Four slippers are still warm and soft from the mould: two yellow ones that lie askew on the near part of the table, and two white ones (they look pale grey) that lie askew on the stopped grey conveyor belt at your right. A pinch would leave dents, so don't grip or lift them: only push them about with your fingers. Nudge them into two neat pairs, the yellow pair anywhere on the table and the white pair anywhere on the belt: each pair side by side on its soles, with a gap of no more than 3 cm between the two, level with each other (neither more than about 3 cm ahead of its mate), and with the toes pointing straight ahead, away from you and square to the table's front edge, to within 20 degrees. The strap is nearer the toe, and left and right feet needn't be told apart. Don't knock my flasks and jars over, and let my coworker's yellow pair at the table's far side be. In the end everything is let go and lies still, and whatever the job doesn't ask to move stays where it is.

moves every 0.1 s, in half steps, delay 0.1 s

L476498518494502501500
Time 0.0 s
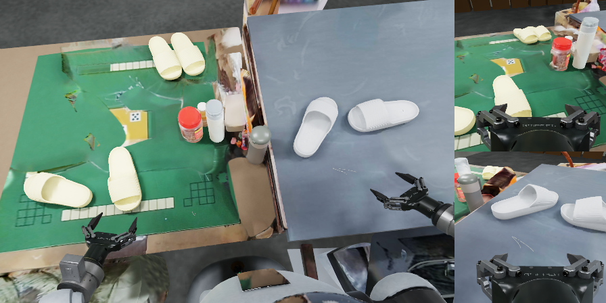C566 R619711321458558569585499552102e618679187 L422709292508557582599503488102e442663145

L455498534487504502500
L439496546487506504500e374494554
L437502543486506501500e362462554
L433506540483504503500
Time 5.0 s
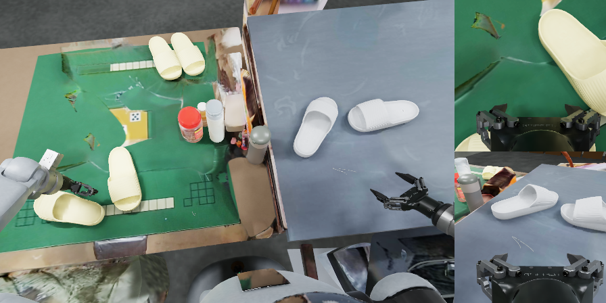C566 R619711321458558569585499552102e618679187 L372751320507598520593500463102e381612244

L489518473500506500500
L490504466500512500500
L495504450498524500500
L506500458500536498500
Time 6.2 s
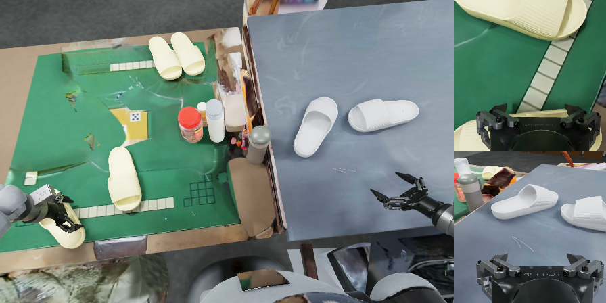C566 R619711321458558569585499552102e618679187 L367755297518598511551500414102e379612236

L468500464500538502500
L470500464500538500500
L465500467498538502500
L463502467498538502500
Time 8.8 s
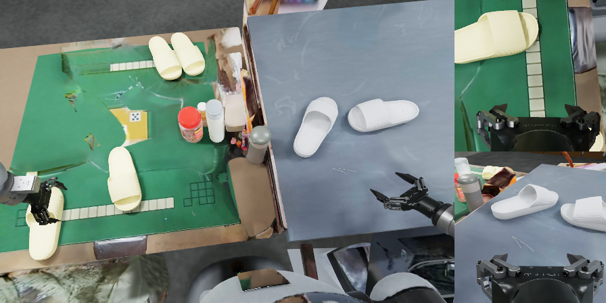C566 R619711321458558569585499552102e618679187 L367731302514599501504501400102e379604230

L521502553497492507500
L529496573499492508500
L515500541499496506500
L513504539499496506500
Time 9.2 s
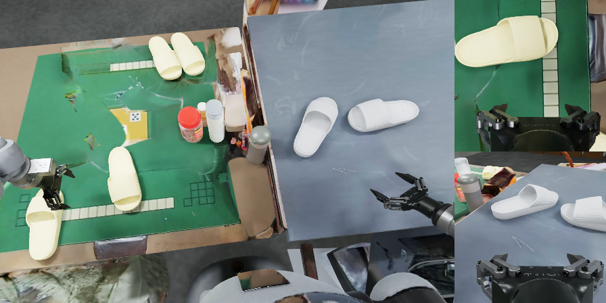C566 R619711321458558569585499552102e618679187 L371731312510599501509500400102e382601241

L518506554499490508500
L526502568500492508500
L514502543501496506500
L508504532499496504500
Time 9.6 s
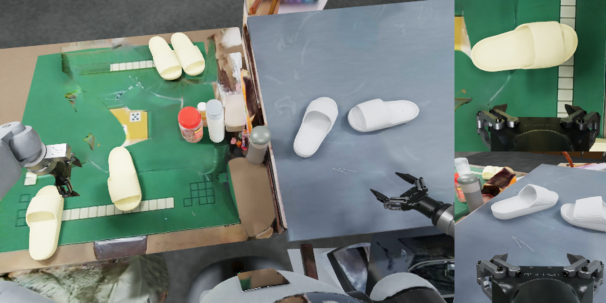C566 R619711321458558569585499552102e618679187 L375731322505600501514500401102e386600252

L510506532499494504500
L512504533499494504500
L509504526
L506502521499498504500
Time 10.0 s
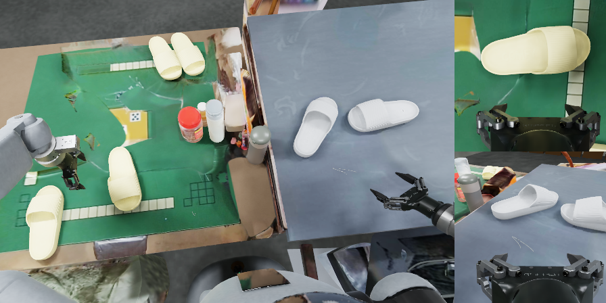C566 R619711321458558569585499552102e618679187 L378732328503600500518500402102e389601258

L505502517
L505502515500498502500
L504502513
L504502513500498502500
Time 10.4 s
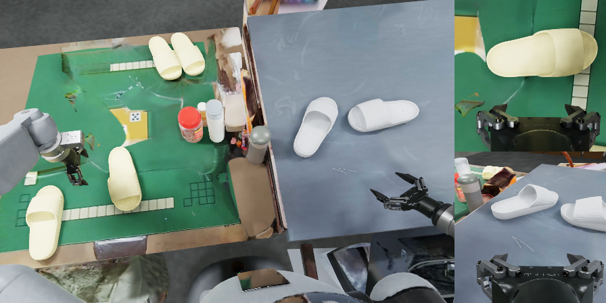C566 R619711321458558569585499552102e618679187 L379733332501600500519500402102e391601262

L506502511
L504502509500498502500
L503502507
L501500504
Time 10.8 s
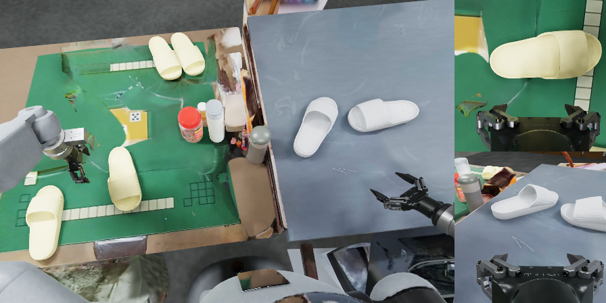C566 R619711321458558569585499552102e618679187 L379733333500600500520500402102e392601264

hold
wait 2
L502530502
L502560500
L503560494
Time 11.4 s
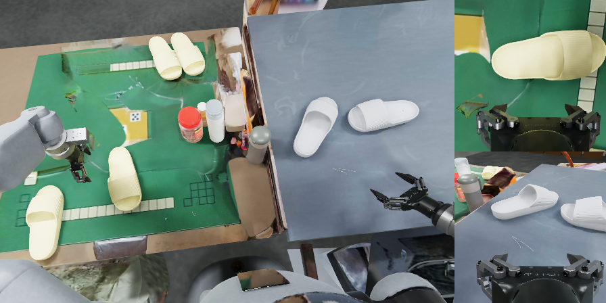C566 R619711321458558569585499552102e618679187 L379734335499600500521501402102e392602265

L502556498
L507564507
L508568500
L524548504
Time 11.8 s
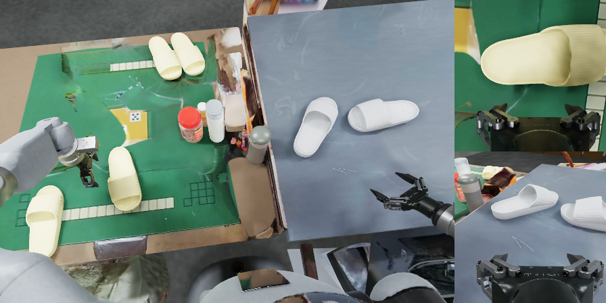C566 R619711321458558569585499552102e618679187 L381750334499600500520500402102e394610270

L543528512
L549512519500516498500
L546506517498530498500
L537502517500536500500
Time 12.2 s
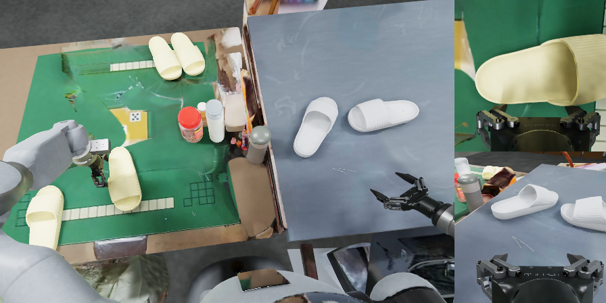C566 R619711321458558569585499552102e618679187 L388754337500600500513500401102e397614275

L538504515500540500500
L539502509498540500500
L539500511500540500500
L541500510500540500500
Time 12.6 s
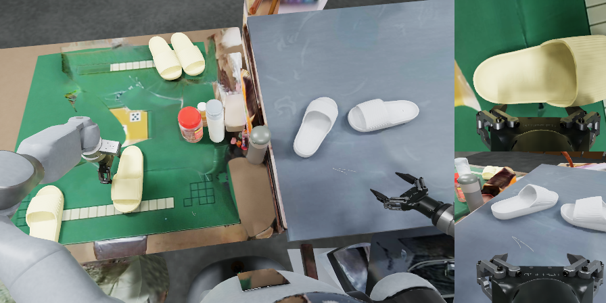C566 R619711321458558569585499552102e618679187 L395755341499600500485500401102e401613279

L542500504498540500500
L542500502498540498500
L541500499500540498500
L540500493500540500500
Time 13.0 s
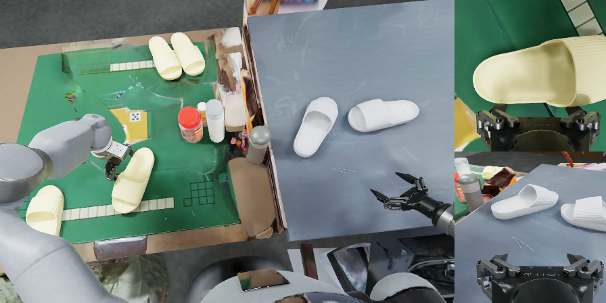C566 R619711321458558569585499552102e618679187 L403755343499600500458500409102e405611282

L545500490498540500500
L545500488498540500500
L543500488498540500500
L542500483498540498500
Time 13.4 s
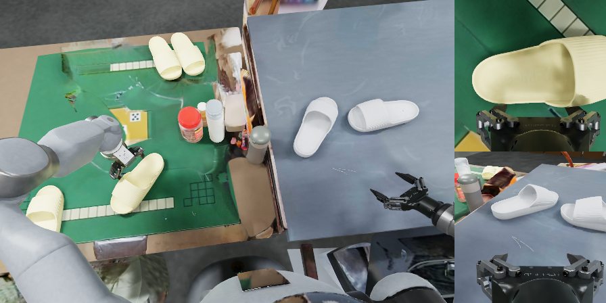C566 R619711321458558569585499552102e618679187 L411755342499600501433500425102e407608283

L541500479500540498500
L537500474498540500500
L540500471498540500500
L536500472498540500500
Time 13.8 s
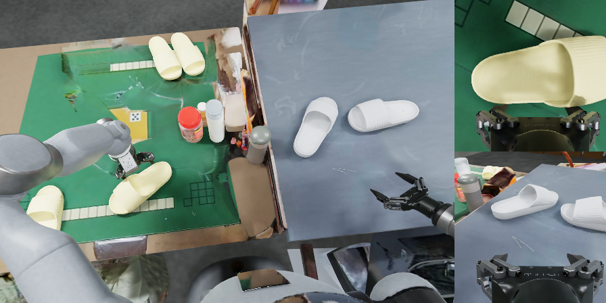C566 R619711321458558569585499552102e618679187 L418755339499600501415500448102e409605284

L534500468498540500500
L533500465498540500500e497490495
L531500463498540500500e495490493
L521502475498522498500
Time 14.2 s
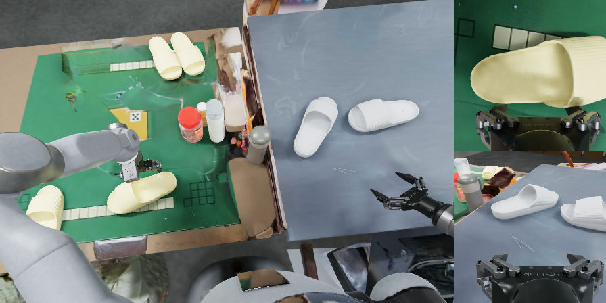C566 R619711321458558569585499552102e618679187 L424755335499600501404499472102e409603284

L519500477498518498500
L513500476498524500500
L515500472498524500500
L508500481498514500500
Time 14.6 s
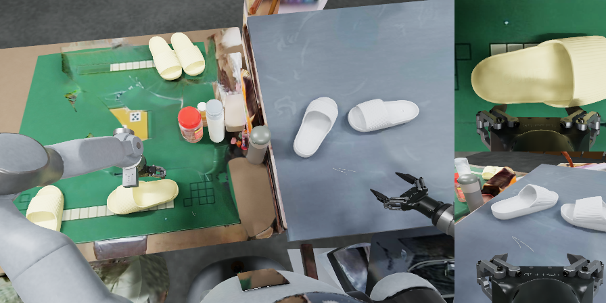C566 R619711321458558569585499552102e618679187 L428755331500600501401500489102e409602283

L507500483498512500500
L505500485500512500500
L505500483498512500500
L505500483498512500500e511488506
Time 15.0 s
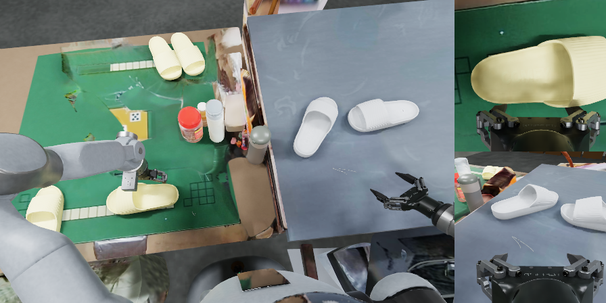C566 R619711321458558569585499552102e618679187 L430755328500600501400500500102e409601283

L505500485500514500500e513486507
L505500485500514500500
L503500486498508500500
L501500492
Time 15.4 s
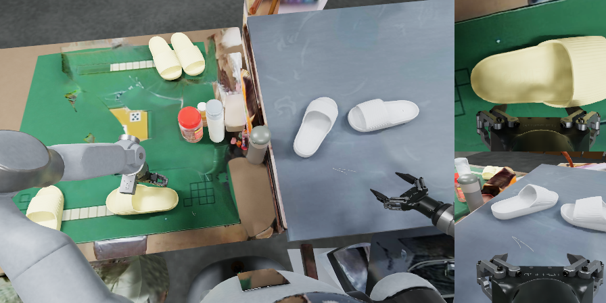C566 R619711321458558569585499552102e618679187 L431755326500600501400500509102e410599284

L501498496
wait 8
L505500485500516500500
L510500469500534500500
L512502459500538500500
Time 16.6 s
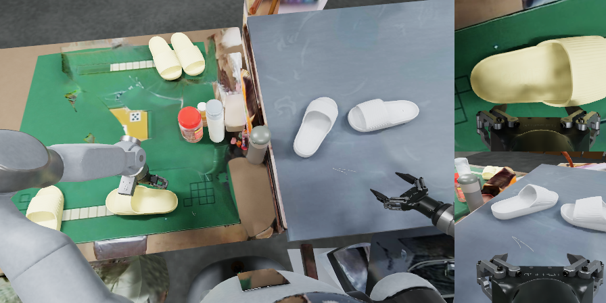C566 R619711321458558569585499552102e618679187 L431755324500600501402500518102e410598284

L508502459500536500500
L506502456498538500500
L504500458498538500500
L501500460500538500500
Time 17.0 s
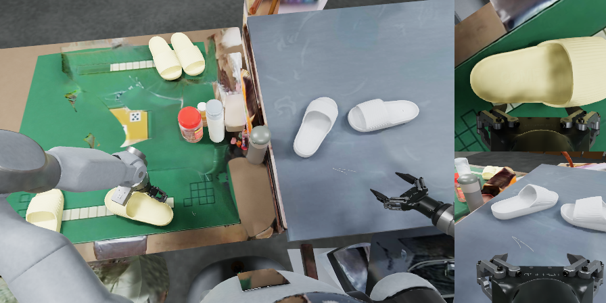C566 R619711321458558569585499552102e618679187 L433755316500600500411500546102e411595283

L499500461500538498500
L496500458500538498500
L491500462500538500500
L489500461498538500500
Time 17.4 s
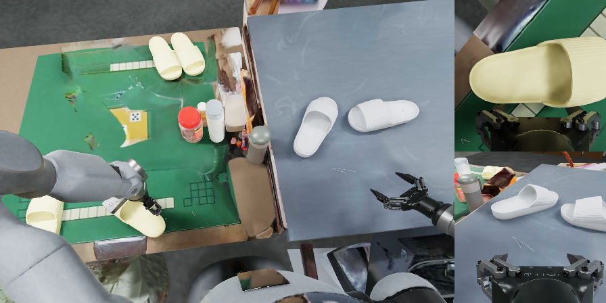C566 R619711321458558569585499552102e618679187 L432755308500600501428499569102e411593282

L487500463498538500500
L482500466500538500500
L482500464500538500500
L480500468500538500500
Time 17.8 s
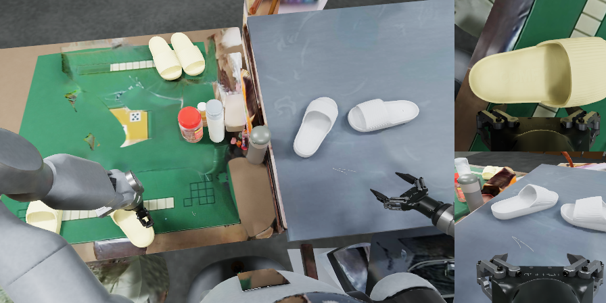C566 R619711321458558569585499552102e618679187 L429755302500600500448500585102e412590282

L479500470500538500500
L475500473500536500500
L473500473498536500500
L463500479500536500500
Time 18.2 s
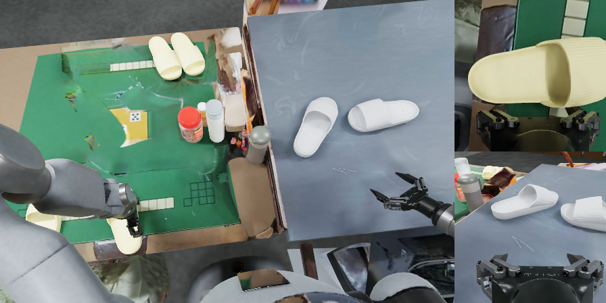C566 R619711321458558569585499552102e618679187 L424755294500600500478500598102e414588283

L456500484500534500500
L440500495500518500500
L428500507
L437500511
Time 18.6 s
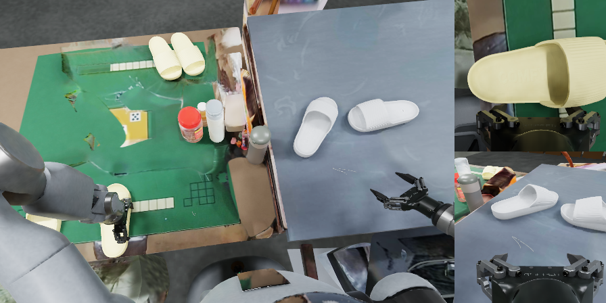C566 R619711321458558569585499552102e618679187 L415755291501600499497501600102e415588282

L437500511e475504481
L433500512
L437500511
L439498511
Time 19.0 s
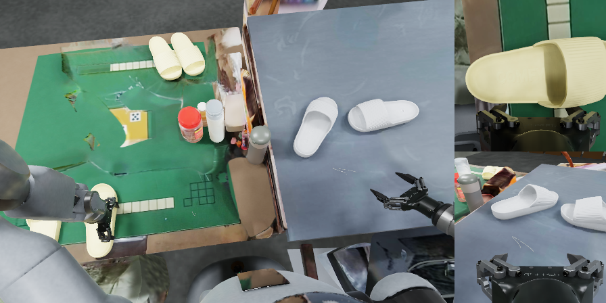C566 R619711321458558569585499552102e618679187 L404755291501600499497501600102e410589279

L433500510
L437500509
L437502509
L434502506
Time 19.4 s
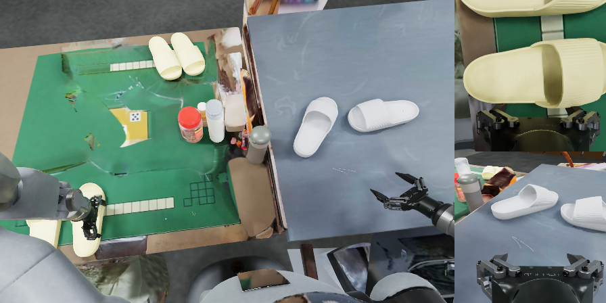C566 R619711321458558569585499552102e618679187 L391755293501600500497500600102e407590277

L436502504
L479490506
L515478505
L526444503
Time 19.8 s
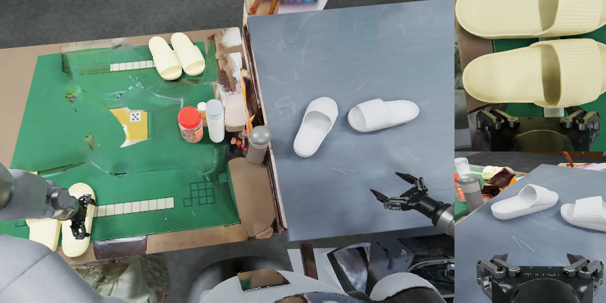C566 R619711321458558569585499552102e618679187 L384754293500600500496500600102e405590275

L524418500
L516406501
L516408499
L508448500
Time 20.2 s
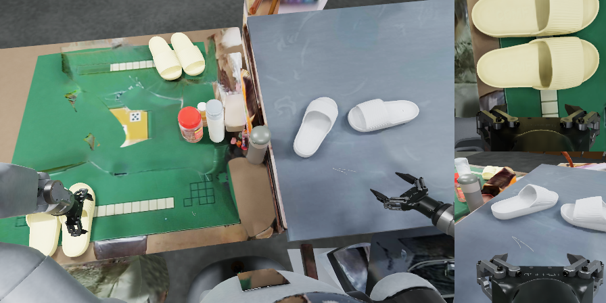C566 R619711321458558569585499552102e618679187 L387737294500600500497500600102e410577271

L506484501
L505502495
L504502499
hold
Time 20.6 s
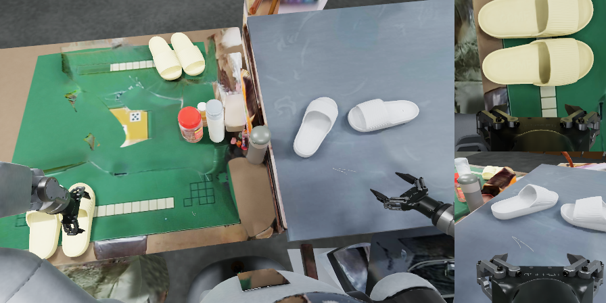C566 R619711321458558569585499552102e618679187 L388733294500600500497500600102e412572269

hold
R509494528496504497500 L479496492501500496500
R516486554494508497500 L456490484
R519480571495506495500 L435484480500500498500
R521484571493508495500e558490560 L440482485501500496500
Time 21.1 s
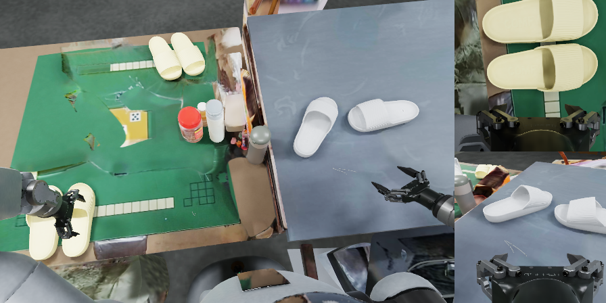C566 R621710328461561569587500549102e622679192 L383732291503600499497501600102e409573266

R521484573493508495500e560484562 L436484484503500496500e460508454
R508492542494504497500 L457490492e463506457
R510494543494504499500 L459490492503498496500
R518494556492508499500 L451486489
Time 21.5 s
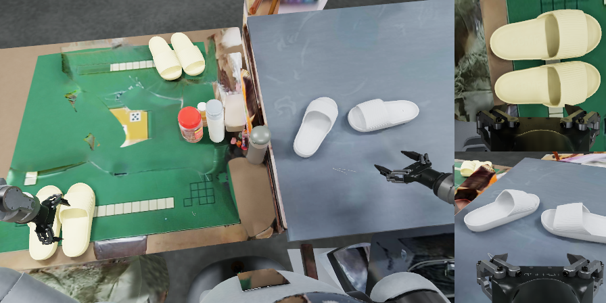C566 R624707339466565568589499545102e631677202 L374730287505600500497500600102e403574260

R524494566489508494500 L434484482500500498500
R515508531491504492500e569400531 L459488492e464512451
R516510534491504494500 L457488492500500498500e459514437
R521506551489508496500 L452486495503498494500
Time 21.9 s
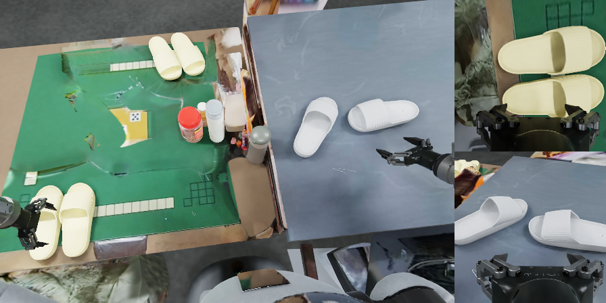C566 R627705350471568567591499540102e648658209 L365728283508600499497501600102e398576253

R525492572489510494500e555402586 L437482488503498496500
R515500539493506495500e535424553 L457488492e472518454
R517506538493506495500 L457490490502500498500e468522445
R523506551489510496500 L452486493503500494500
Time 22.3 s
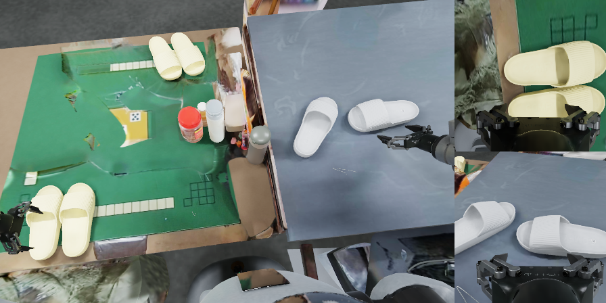C566 R630704361476572565594499535102e656643222 L357725280511599499497501600102e392579244

R525496572489510494500 L434482486
R516498544493506497500 L454488494e477526457
R521500542493506497500e505436562 L480498496e479522451
R524504555490512498500e500416586 L498498512
